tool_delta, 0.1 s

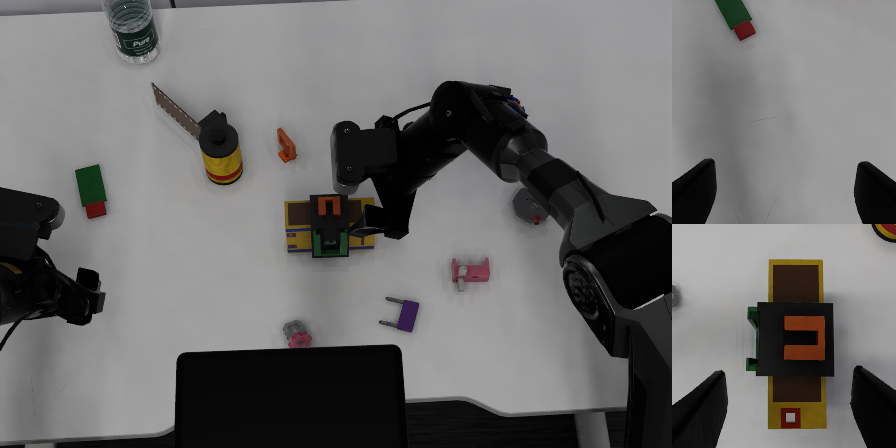R 25 1037 545, -51 86 -2, -6 -1 100, 65. L -291 971 416, 11 88 45, 98 -1 -22, 71. Camera 1144, 0 89 45, 100 0 0

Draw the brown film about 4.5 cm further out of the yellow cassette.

R501501497500500502501 L500500500500500500499
